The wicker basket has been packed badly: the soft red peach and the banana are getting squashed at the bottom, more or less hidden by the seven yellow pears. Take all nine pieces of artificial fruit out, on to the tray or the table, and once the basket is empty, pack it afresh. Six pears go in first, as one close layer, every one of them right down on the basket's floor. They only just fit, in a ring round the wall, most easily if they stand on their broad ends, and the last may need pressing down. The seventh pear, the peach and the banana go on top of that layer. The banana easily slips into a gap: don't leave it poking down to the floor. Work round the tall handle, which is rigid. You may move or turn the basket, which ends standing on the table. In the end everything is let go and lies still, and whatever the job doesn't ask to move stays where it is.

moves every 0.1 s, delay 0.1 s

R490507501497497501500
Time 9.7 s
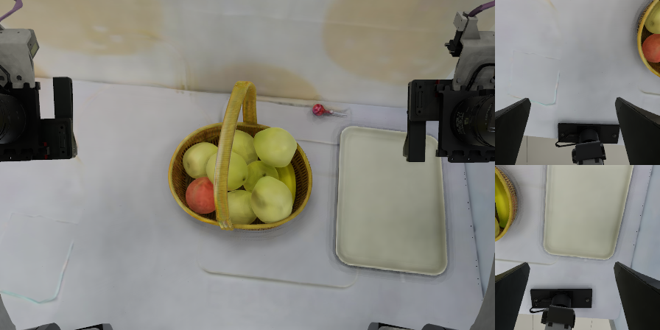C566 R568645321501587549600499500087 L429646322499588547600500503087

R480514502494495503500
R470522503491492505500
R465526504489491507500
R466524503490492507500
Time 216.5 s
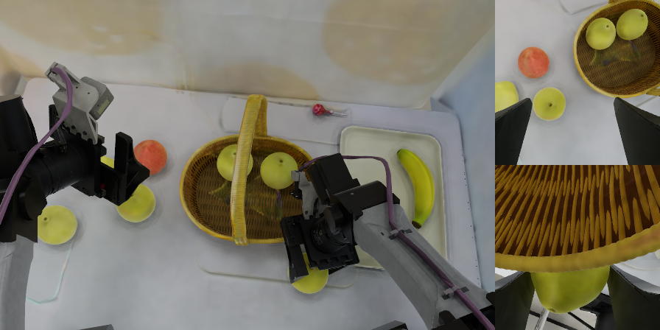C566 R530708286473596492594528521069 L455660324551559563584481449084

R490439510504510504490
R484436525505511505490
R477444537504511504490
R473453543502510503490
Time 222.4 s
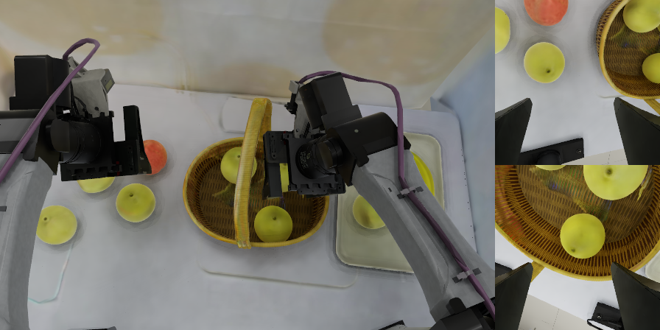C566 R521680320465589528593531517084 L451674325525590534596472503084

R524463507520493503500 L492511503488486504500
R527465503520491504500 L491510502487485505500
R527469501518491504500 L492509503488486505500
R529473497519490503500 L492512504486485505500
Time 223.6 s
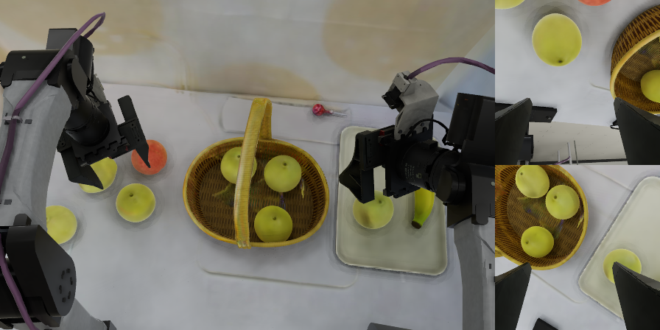C566 R549664322455566560588523541084 L448683327514599499589487543084

R508489500512491501500 L492514502489488505500
R507489500511492501500 L491513501489488505500
R506490500509494501500 L491516500490489506500
R501492499507495501500 L492518499492491505500
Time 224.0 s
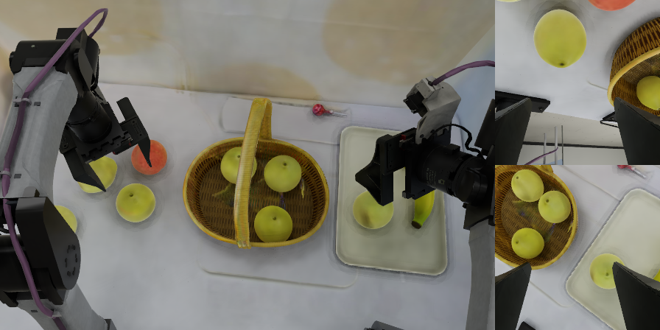C566 R553662323452561563586520547084 L448687328513598489585494552084

R498493499505496501500 L492515498494493505500
R498494499504497501500 L493515496495495504500
R499494499504497501500 L493516495495496504500
R499495499503498501500 L493518494496497504500
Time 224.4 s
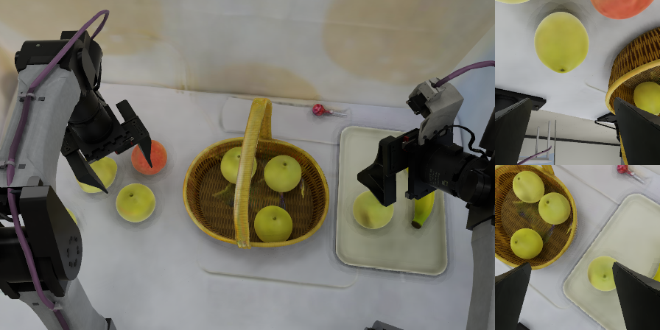C566 R552662323451560563585520548084 L448689328513598488584495555084

R499495499503498501500 L493520493496497504500
R500495499503498501500 L494519492496497504500
R500495499503498501500 L494515493496497504500
R500495499503498501500 L493511494496498504500
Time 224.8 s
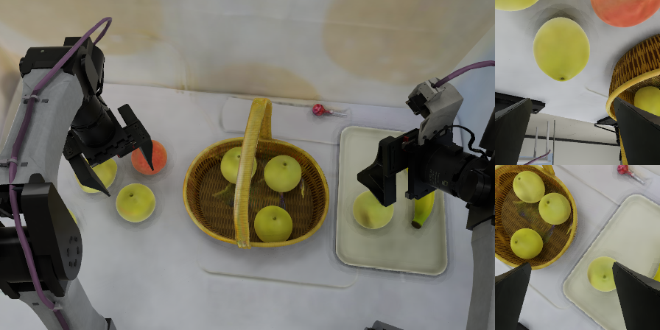C566 R552662323450560563585519549084 L448692327513598487583496555084

R500495499503498501500 L493509494497498504500
R500495499503499501500 L493509494497498504500
R499495499 L493509494497498504500
R499496499 L493509494497498504500
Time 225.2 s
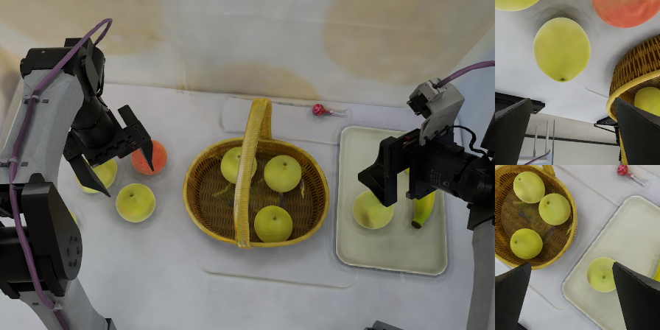C566 R552662323450560563585519549084 L448692327513598487583496556084

R499496499 L493509494497498504500
R499496499 L494507496497498503500
R499496498 L496504498498498502500
R499496498 L498502499
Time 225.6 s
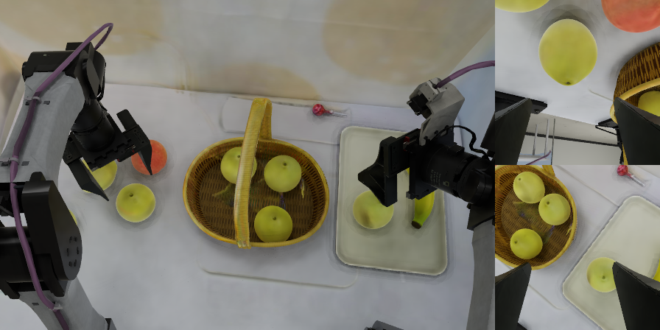C566 R552662323450559563585519549084 L447694326511598485582499557084

R499496499 L499502499
R499497499 L499502499
R500498499 L499502499
R500498499 L499502499
R500498499 L499502499
R500497499 L500502499
R500498499
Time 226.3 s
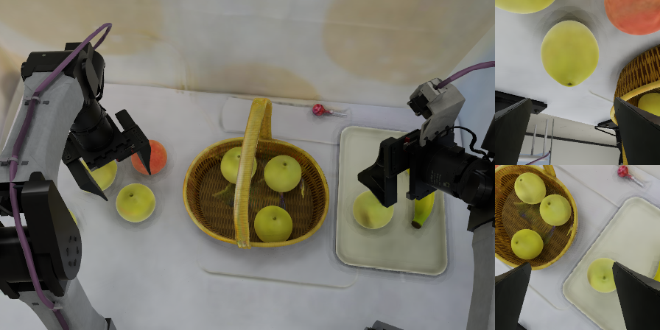C566 R552661323450559563585519550084 L447694326510598485582500557084

R499498500
hold
hold
R499498499
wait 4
L500509498
L499518496
L500525495
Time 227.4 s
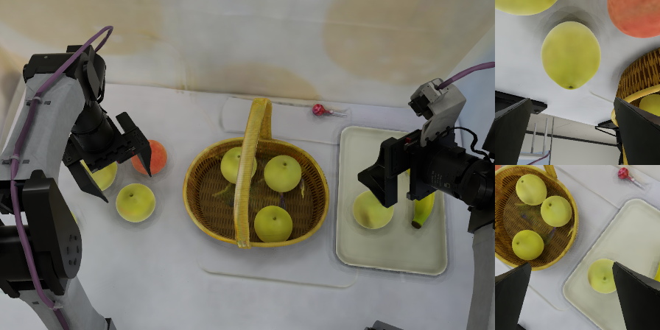C566 R552661323449558564585519550084 L447697325510598484582501557084

L500524496
L500516497
L500513498
L501512500
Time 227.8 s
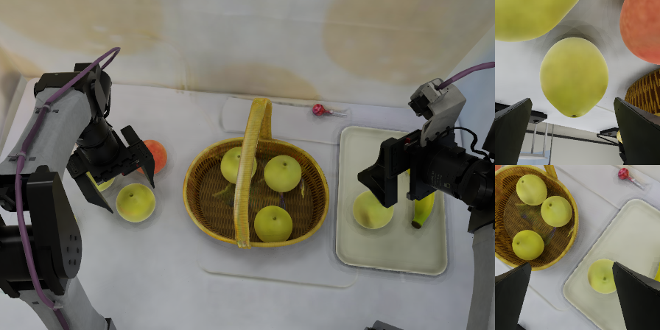C566 R552661323449558564584519550084 L447705324510598483582501557084

L501511500
L501510500
L501508500
L501507501
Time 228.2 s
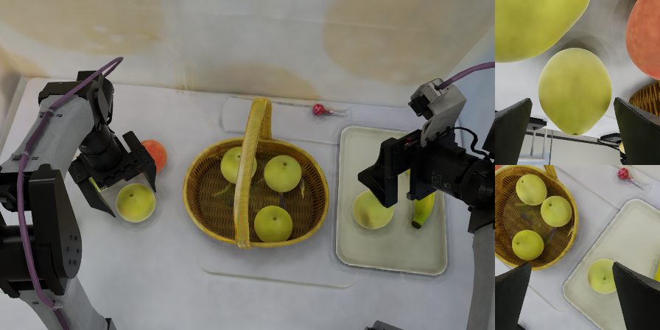C566 R552661323449558564584519550084 L447709323510598483582501557084

L502507501
L502508501
L502508500
L502505501
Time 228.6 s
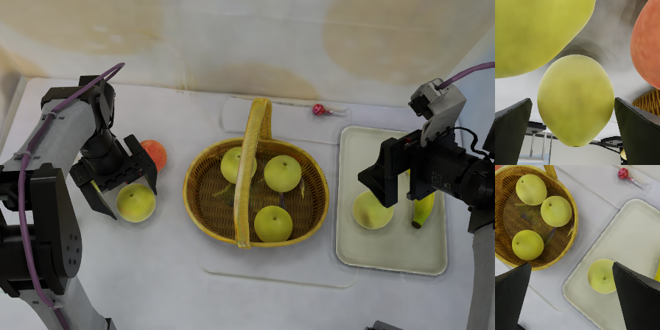C566 R552661323449558564584519550084 L447712322510598483582501558084

L502502502
L502500503502501500471
L502500503502501500471
L501500502502501500483
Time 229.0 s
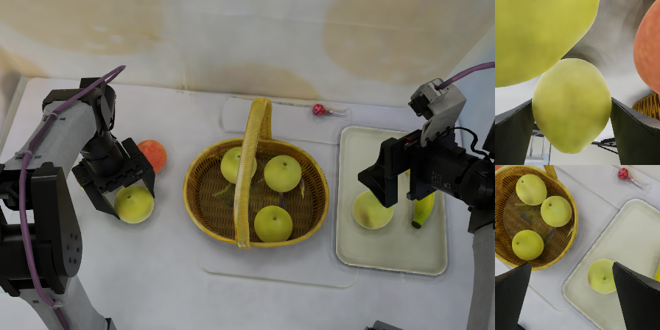C566 R552661323449558564584519550084 L447712322510598483582501558071

L501500502501501500485
L502500502501501500486
L502499503502501500486
L502499503
L501500502
L501499502
L501499502
L502499502
L502499502
L501499502
L501499502
L502499502
L502499502
L502499502
L501499502
L501499502
L501499502
L501499502
L501499502
L501499502
L500499502
L500498502
L500498502
L500498502
L500498502
L500498502
L500498502
L500498502
L506488500501501501490
L512477497502502502490
